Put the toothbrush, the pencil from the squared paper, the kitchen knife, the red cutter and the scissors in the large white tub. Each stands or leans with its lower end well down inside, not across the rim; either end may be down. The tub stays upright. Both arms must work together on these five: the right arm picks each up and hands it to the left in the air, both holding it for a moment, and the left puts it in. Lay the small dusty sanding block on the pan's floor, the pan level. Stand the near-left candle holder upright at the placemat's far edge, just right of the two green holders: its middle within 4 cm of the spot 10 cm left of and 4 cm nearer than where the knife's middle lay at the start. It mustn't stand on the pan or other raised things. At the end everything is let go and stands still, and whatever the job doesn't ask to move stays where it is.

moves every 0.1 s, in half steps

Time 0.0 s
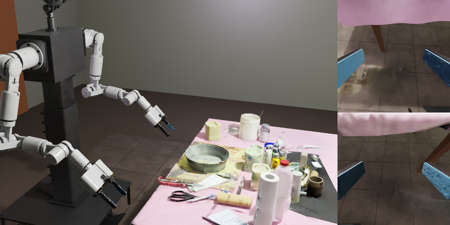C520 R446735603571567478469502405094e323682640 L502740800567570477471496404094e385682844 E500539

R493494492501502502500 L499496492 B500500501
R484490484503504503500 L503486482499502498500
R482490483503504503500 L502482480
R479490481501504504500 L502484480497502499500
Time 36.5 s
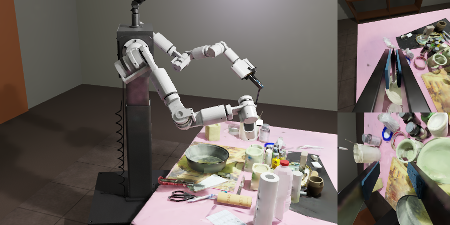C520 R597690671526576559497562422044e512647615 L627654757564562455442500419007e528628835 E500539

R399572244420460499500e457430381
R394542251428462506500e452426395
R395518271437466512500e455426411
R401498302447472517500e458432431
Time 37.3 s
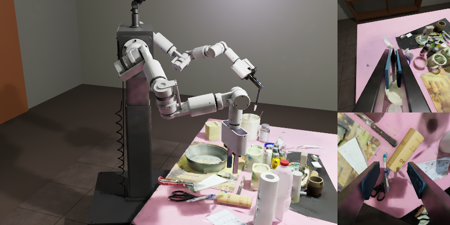C520 R563696599500600500530500405044e497624586 L627654756564562454442500419007e528628835 E500539

R498498496
R500500500
hold
hold
L502542506e492524506
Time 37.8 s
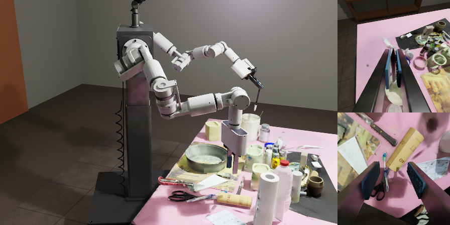C520 R562696599500600500530500405044e497624586 L627655756564562454442500419007e527630835 E500539

L499632522e469572520
L480698531e448604529
L470668526e453584525
L481572511e477536513
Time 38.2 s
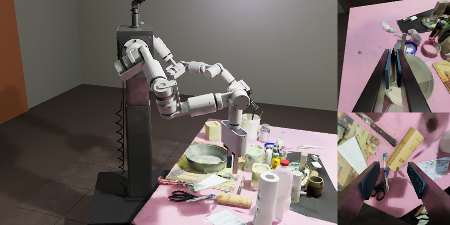C520 R562696599500600500530500405044e497624586 L624688761563563455442500419007e519644839 E500539

L496510502
hold
hold
hold
R496504498e494500498
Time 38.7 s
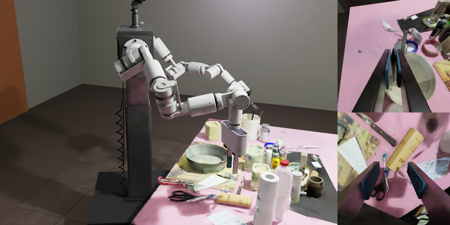C520 R562696599500600500530500405044e496624586 L623688761563563455442500419007e519645840 E500539

R486520495e484502493
R474538491498502498500e469506488
R463552488e457506484
R451560485e453502481
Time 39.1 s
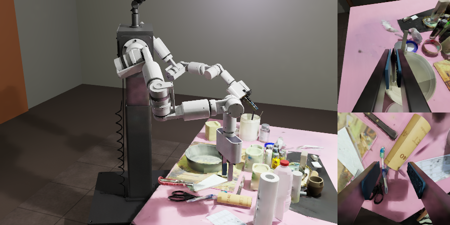C520 R556705597501600500530499405044e490625583 L624688762563563455442500419007e519645840 E500539

R445562487498498500500e449498481
R438562492e449492479
R434558498498498502500e453486481
R436552500500496502500e459482484
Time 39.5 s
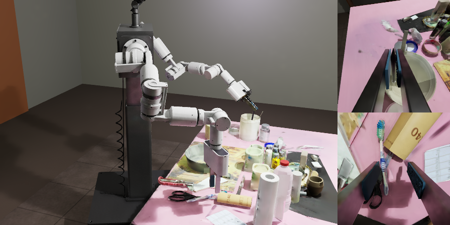C520 R544718596501600499532498405044e480623579 L624688762563563455442500419007e519645840 E500539

R440544507502494502500e465480484
R445534511e475482489
R457526510500498502500e482486491
R474514505e490490495
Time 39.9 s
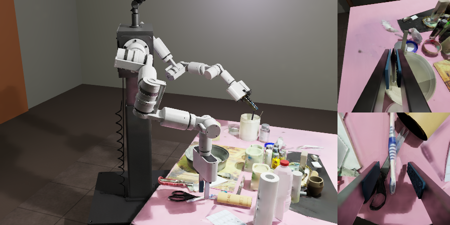C520 R534725597500600500534499406044e474620577 L624688762563563455442500419007e519645840 E500539

R490504501e496496498
hold
hold
hold
hold
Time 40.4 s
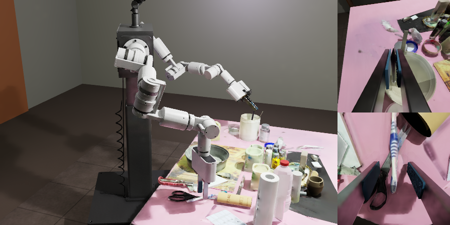C520 R533725598500600499534499406044e474620577 L624688762563563455442500419007e519645840 E500539

R502502500502498500482 L500502500
R502504500502498500482 L500504500
R502506500500500500491 L500504500
R502506502 Le509492515
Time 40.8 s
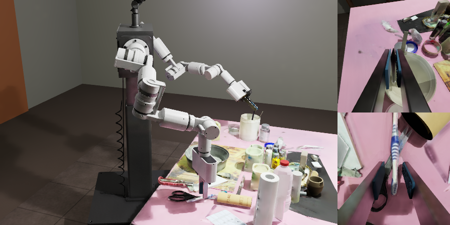C520 R534726598501600501535500406027e474621577 L623688761563562454442500419007e519645840 E500539

R502504500 L500504500e509490517
R502504500 L502504502
R502506500 L500504502
R502506500 L500504500
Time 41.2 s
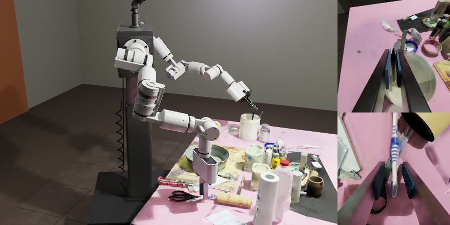C520 R534727598501600501535500406027e474623578 L624689761564562454442500419007e520644841 E500539

R500506500 L500504500
R500506500 L498504500
R502506500 L498504500
R502504502 L500504500
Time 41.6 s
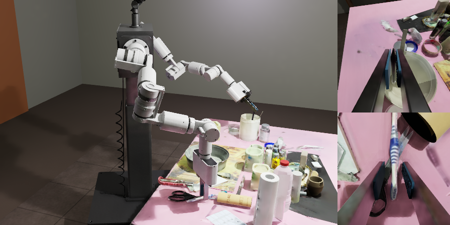C520 R535728598501600501535500406027e474625578 L624689761564562454442500419007e520644841 E500539

R502504502 L500504500
R502506500 L500504502
R502506500 L500504502
R502506500 L500506500
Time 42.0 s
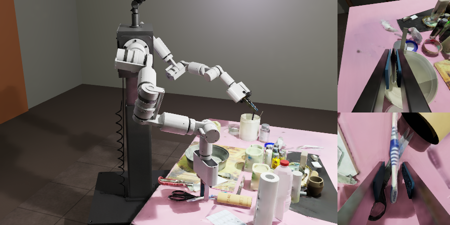C520 R535729598501600501535500406027e474627579 L624690761564562454442500419007e520644841 E500539

R502506500 L500504500
R500500500 L500500500
R500500500 L500500500
R500500500
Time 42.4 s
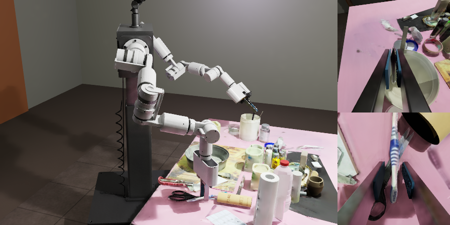C520 R535729598501600501535500406027e473627579 L624691761564562454442500419007e520644841 E500539

R498496500
R498496500
hold
hold
hold
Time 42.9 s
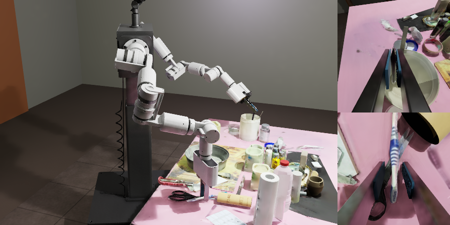C520 R535729598501600501535500406027e473627579 L624691761564562454442500419007e520645841 E500539

R500498500500500500473 L500498500500500500529
R500498500500500500473 L500498500500500500529
R500498500500500500485 L500498500500500500519
R500498500500500500491 L500498500500500500506
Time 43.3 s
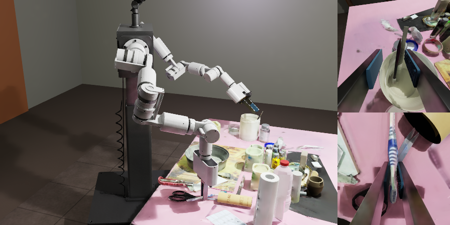C520 R535729599501600501535501406010e473627579 L624691761564562454442500419034e520645841 E500539

R500500500500500500491
R500500500500500500491
hold
hold
R502472502 L490472507500500500520
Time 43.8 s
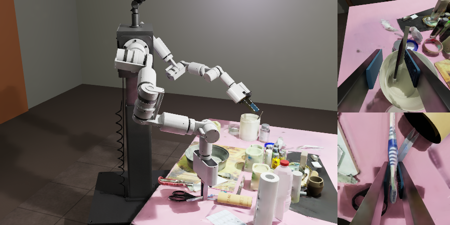C520 R535728598500600501535500406010e474626579 L623689761564562454442500419039e520645842 E500539

R504446504502502500491 L479446515500500500520
R515438525506506496491 L477440515498500496510
R526438543508510494491 L477440511498500492500
R539438562512514493491 L480438505497500488500
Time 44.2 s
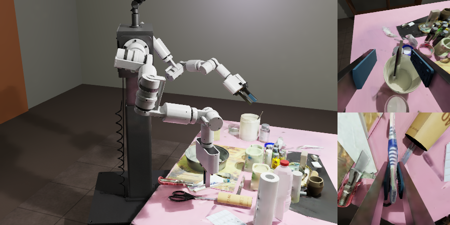C520 R539715605504600505528504404010e476618576 L618676763566558453441501419054e518647847 E500539

R548436577517518491491 L482438501493498482500
R550436581519520491491 L482440495491498477500
R550438581520518493491 L482442493491500477500
R550438581520518493491 L484440493491500477500
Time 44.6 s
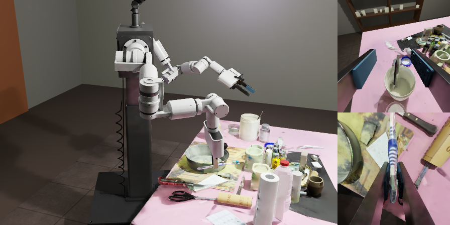C520 R549701622511598518514517402010e480623579 L615662762575543450443506418054e513654850 E500539

R550438581518520493491 L484438493491500475500
R548438581518518493491 L482440493491498475500
R551434583520516493491 L482438493491498475500
R549436583522516495491 L482438491491500475500
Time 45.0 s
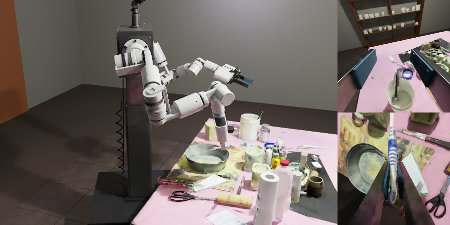C520 R560688641519593531501531405010e488630585 L611649761582525449445511417054e506660848 E500539

R550436581522518495491 L482438491491500475500
R549436583520518497491 L482438493491498477500
R549436583520516497491 L482438493491498477500
R549434583522516497491e550510537 L482438491491500475500
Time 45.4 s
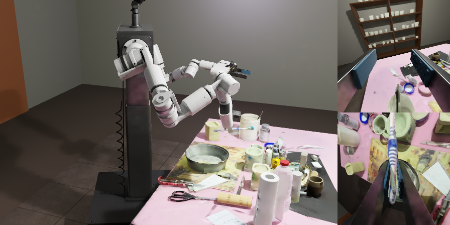C520 R570674659525587543488546412010e499635592 L607635759585506448448516416054e500665845 E500539

R549436583522516497491e550508537 L482438491491500475500
R528462546512508497491 L490464495495500486500
R505490510 L498492500e504498504
Le508496506
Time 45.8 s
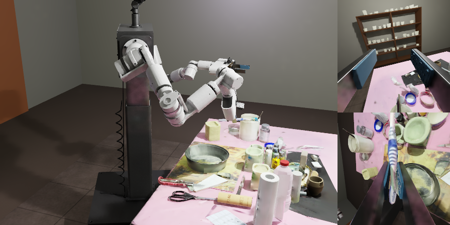C520 R575668667529583548484553417010e505636597 L606629759586497448450516415054e496666843 E500539

hold
hold
hold
R507496516508500500491e506506508
R526482564526504502491e514522527
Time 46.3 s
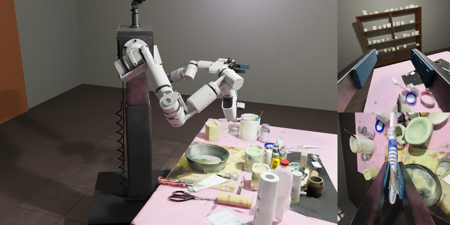C520 R577667670529581552483557420010e506638599 L606629759586497448450517415054e496666843 E500539

R549460619550508505491e527540556
R567434658570512510491e535554582
R582410679583518515491e538560604
R592392679593522521491e537560624
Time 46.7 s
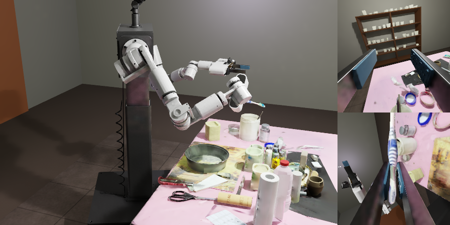C520 R593651704532545583469588465010e512648617 L606629758585497448449517415054e497666843 E500539

R599388668594522531491e534552640
R600398650590522539491e530538648
R595416631584522543491e518526645
R580442613572518544491e509514633
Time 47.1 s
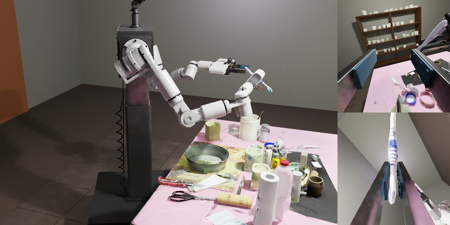C520 R615631734543496590443577530010e518656646 L606629758585497448449517415054e497666843 E500539

R563466596556514541491e504504612
R546482573540510534491e501498586
R524492543523504521491e499496552
R507496518508502506491e499498520
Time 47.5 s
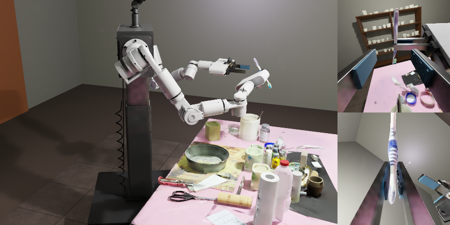C520 R623628748550484585432553550010e519656663 L606629759586497448450517415054e497666843 E500539

R502498502
hold
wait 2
L523474477
L549448457
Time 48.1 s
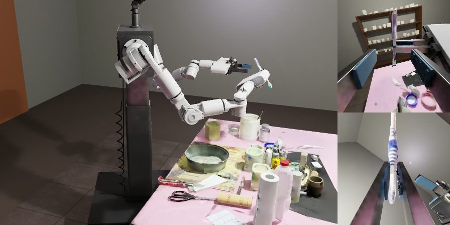C520 R623628748550484585432553551010e519656663 L609626756586497449450517415054e500663841 E500539

L555436451
L555438451e570428470
L530462472e545454491
L506486494
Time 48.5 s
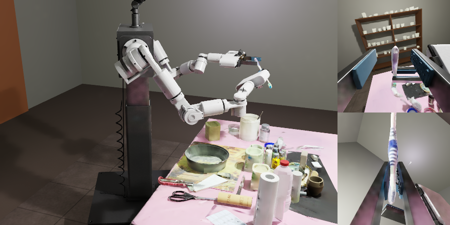C520 R623628748551484585432552551010e518656663 L618615748586496448450517415054e511653835 E500539

hold
hold
hold
L500500500500500502460
L500498500500500502460
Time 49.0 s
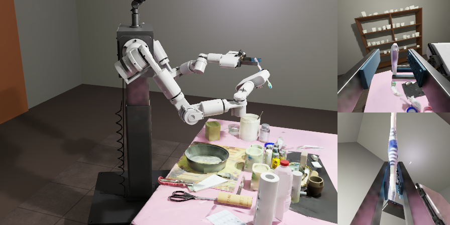C520 R623628748551484585432552551010e518656663 L618616748586497449450516415036e511653835 E500539

L500498498500500500460
L500500500500500500471
L500500500500500500484
L500500500500500500493
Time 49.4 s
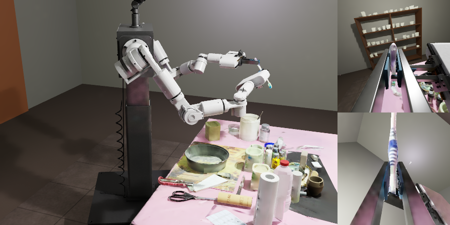C520 R623628748551484585432553551010e518656663 L618616748586497448449517415007e511653835 E500539

L500498500500500500494
L500500500500500500494
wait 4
R500500500500500500537
R500500500500500500537
R500500500500500500527
R500498500500500500514
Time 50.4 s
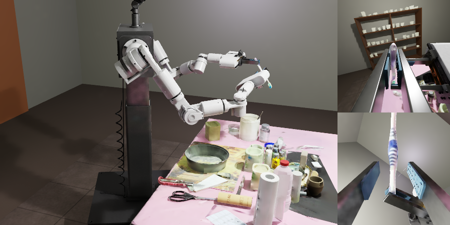C520 R623628748551484585432553551045e518656663 L618616748586497448449517415007e511653835 E500539

hold
hold
hold
L504504500502498502494e502496498
L514518501503498510494e510486497
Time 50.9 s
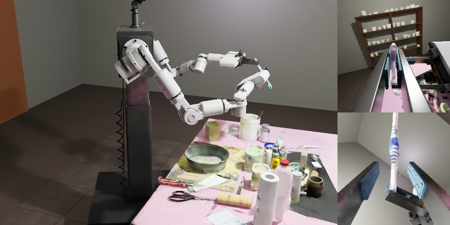C520 R623628748551484585432553551046e518656663 L619618748586499449450516415007e512652835 E500539

L526536499505498518494e520476497
L534550500507498526494e528466496
L534564502510498533494e532458494
L528570500512498537494e535450492
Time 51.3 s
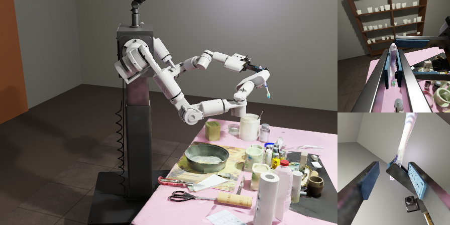C520 R623629747551484585432553551046e518656663 L625629748585521451448511415007e518644834 E500539

L516574499512500539494e535446492
L504568500514502541494e533444492
R498496502 L492568504516504541494e529444492
R498494502 L480560503514504537494e524450495
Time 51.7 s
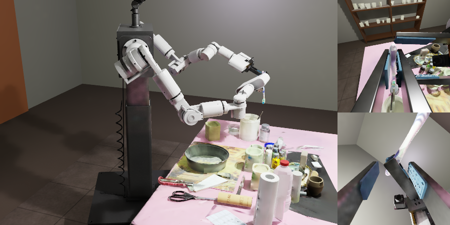C520 R624634747552488585432555549047e518657663 L627635747578539451445506417007e524634832 E500539

R494456504510496499500 L500500500500500500494
R494436504514496499500 L500500500500500500494 B500500500
R498480500 L496498496
R496448504508498496500 L498494492
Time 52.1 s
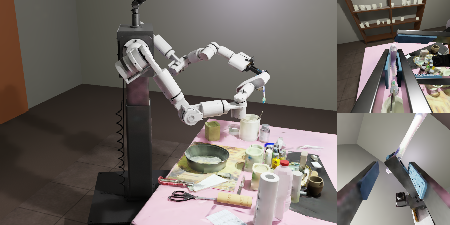C520 R624630747551485585432553550047e518657663 L627633747578539451445505417007e524634832 E500539

R502490500e502498500 L500488496
hold
hold
hold
R493516482e489510489
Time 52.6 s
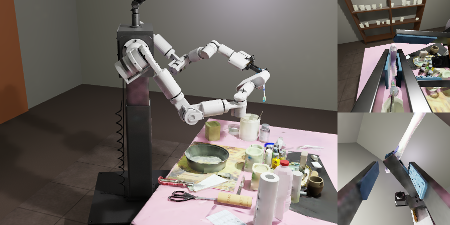C520 R623629747550484585432553551047e518657662 L627632747578539451445505417007e525633832 E500539

R477544451e470528468
R475548446e468530466
R488528473e483514483
R498506494
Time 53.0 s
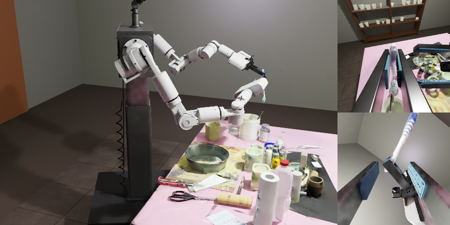C520 R620636739551484585431552551047e514661658 L627633747578539451445505417007e524633832 E500539

hold
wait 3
R498504500496500500500e502498494
R492508502488498493500e505496488
R484516503479494483500e507494482
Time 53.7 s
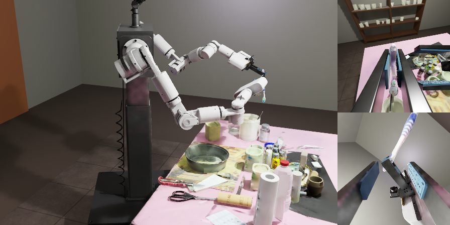C520 R618636740549487586433558547047e514661656 L627633746578539451445505417007e524633831 E500539

R478526503470492472500e512490473
R472538496460488466500e512488463
R467550490452486461500e515484457
R463560482447482455500e513482451
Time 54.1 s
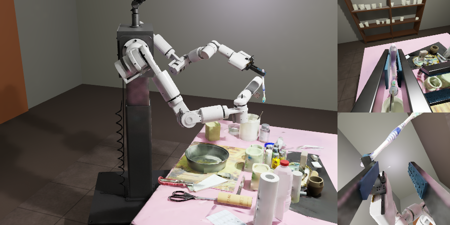C520 R611646739538504592451586517047e517658648 L627633746578539451445505417007e524633831 E500539

R462576468441478452500e515476445
R463586450437474450500e514474439
R462596432433470450500e512470437
R463600410431466452500e510466434
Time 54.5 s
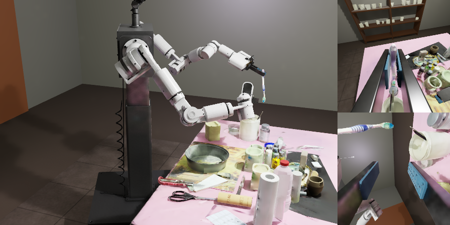C520 R602666727526537589490593464047e519652635 L627633746578539451445505417007e524633831 E500539

R466602388430462456500e508462434
R468598368432460462500e504460434
R469590348432460466500e500458432
R470580332434458472500e496458434
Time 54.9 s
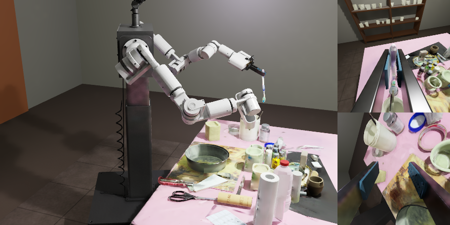C520 R595687697516573566533559427047e520643621 L627633746578539451445505417007e524633831 E500539

R468568322435458478500e494456440
R466550320441460485500e491458441
R465534320444462493500e489458447
R462520327450464497500e489458453
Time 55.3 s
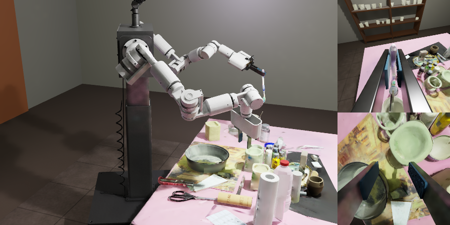C520 R587697658509594533562520424047e518634609 L627633747578539451445505417007e524633831 E500539

R463508342456468501500e486462457
R464500358462476504500e488466463
R467494378468480506500e486472469
R472492402474484506500e489478477
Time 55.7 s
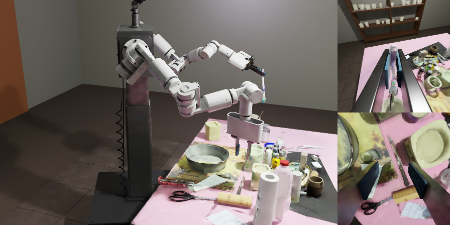C520 R579697629502600507576503435047e516628601 L627633746578539451445505417007e525633831 E500539

R478490431484488505500e491484481
R486494461492494504500e493492490
R497498486e498498496
hold
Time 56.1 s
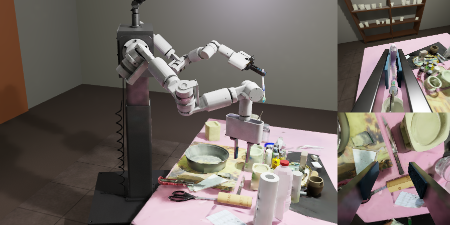C520 R577696622500600501578501438047e515626599 L627633746578539451445505417007e525632831 E500539

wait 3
L496524502504500508494e504492500
L486572505512502529494e512474499
L471600508518504541494e518460495
L469574508514504533494e514468499
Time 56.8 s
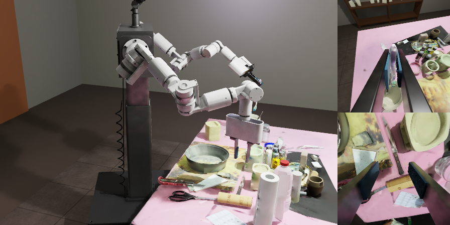C520 R577696622500600501578501438047e515626599 L623649748566559454443500418007e527628831 E500539

L486528505505502512494e506486498
hold
hold
hold
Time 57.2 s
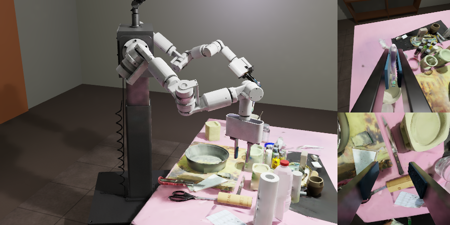C520 R577696622500600501578501438047e515626599 L621650748564562454442500418007e527628832 E500539

hold
L502540504e494520506
L497632512500498500494e473568518
L477698517e452602527
L465664510502502502494e455582521
